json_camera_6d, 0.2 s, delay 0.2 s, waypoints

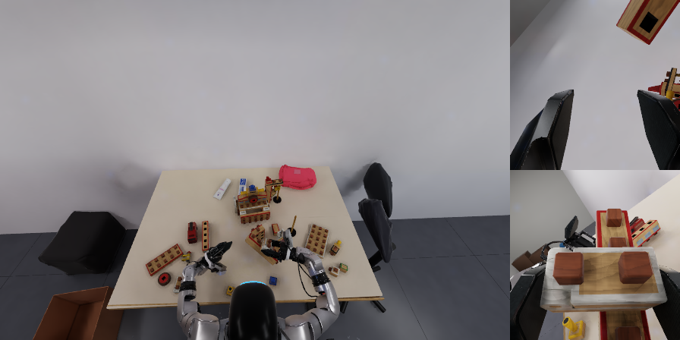R 41 320 839, -97 -21 12, 16 -21 96, 63. L -118 314 854, 74 -66 -9, 37 30 88, 47. Camera 1004, 1 -70 -72
{"right": {"position": [0.041, 0.320, 0.839], "rotation": [0.176, -0.955, -0.240, 0.163, -0.212, 0.964], "gripper": 0.063}, "left": {"position": [-0.118, 0.314, 0.854], "rotation": [0.558, 0.688, -0.464, 0.368, 0.296, 0.881], "gripper": 0.047}}

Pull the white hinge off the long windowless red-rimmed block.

{"right": {"position": [0.042, 0.323, 0.841], "rotation": [0.171, -0.958, -0.231, 0.162, -0.204, 0.966], "gripper": 0.023}, "left": {"position": [-0.078, 0.324, 0.864], "rotation": [0.397, 0.890, -0.226, 0.263, 0.126, 0.956], "gripper": 0.048}}
